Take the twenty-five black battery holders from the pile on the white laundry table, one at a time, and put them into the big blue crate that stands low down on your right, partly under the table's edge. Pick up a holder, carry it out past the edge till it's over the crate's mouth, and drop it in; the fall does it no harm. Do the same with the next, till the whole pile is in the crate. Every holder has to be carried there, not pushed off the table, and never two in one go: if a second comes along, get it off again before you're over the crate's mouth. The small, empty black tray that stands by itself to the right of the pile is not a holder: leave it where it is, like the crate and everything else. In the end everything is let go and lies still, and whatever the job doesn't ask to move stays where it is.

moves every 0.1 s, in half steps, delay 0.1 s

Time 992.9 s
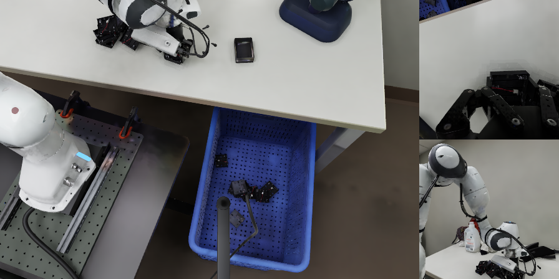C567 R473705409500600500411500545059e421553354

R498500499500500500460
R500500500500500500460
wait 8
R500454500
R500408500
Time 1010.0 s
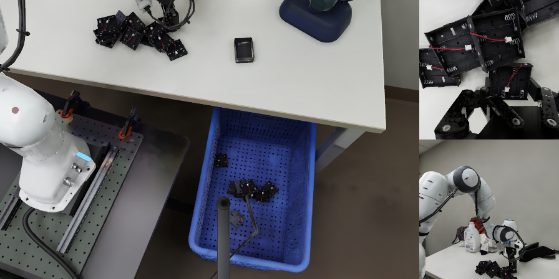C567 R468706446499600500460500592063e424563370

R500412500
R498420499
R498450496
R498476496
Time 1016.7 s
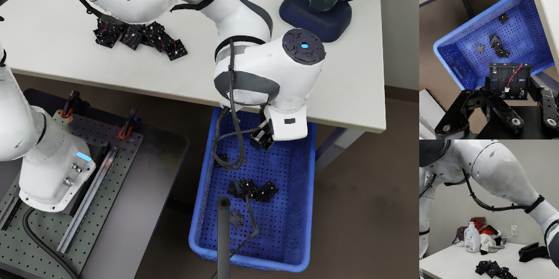C567 R538683328500600500564500577063e437555336

hold
hold
R500500500500498500515
R500498500500498500515
R500498500500500500515
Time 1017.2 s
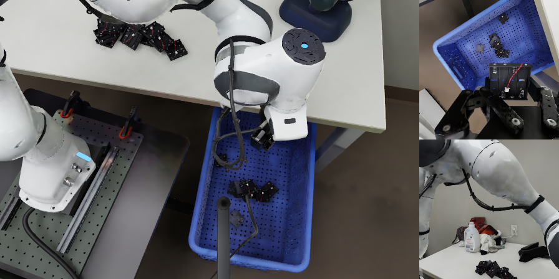C567 R538683328500600500563500577070e437555336

R500498500500500500508
hold
hold
hold
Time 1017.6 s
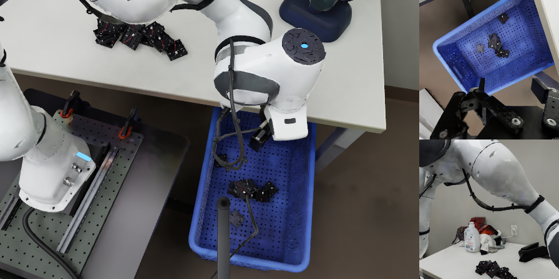C567 R538683328500600500563500577078e437555336

hold
hold
hold
hold
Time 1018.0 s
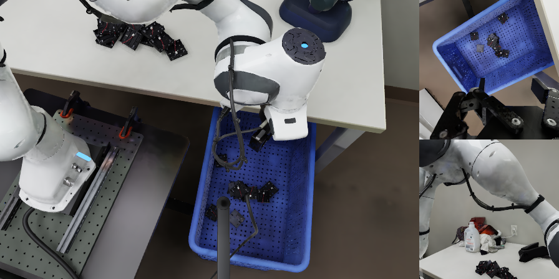C567 R538683328500600500563500577078e437554336

hold
R493502528502496501500e496498505
R473506612503486503500e483494517
R431510728505472504500e465490533
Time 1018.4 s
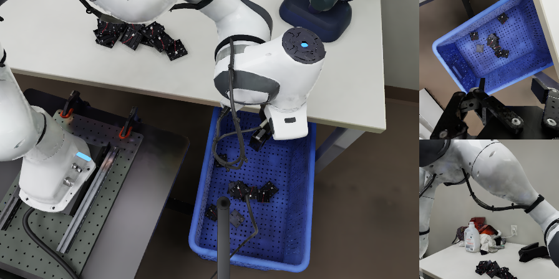C567 R538683330500600500563500578078e437554336

R435510705502476504500e466490532
R377510782502466504500e447484542
R403508690499478502500e460488527
R332506755499464502500e439482530
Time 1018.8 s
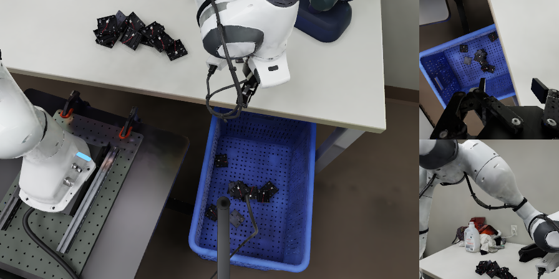C567 R527684366497600503548499588078e432553341

R369504675500476500500e452486517
R280500739500462500500e430480522
R331500661498474499500e446484512
R240498700498460499500e424480510
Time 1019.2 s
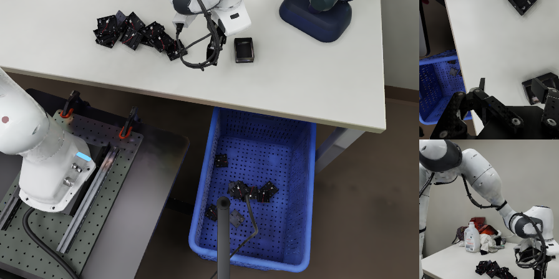C567 R499685405496600502528499596078e423551346

R307498631498472499500e445486504
R228496644498460496500e429482498
R307498587498474496500e450488495
R243496586499464494500e436486489
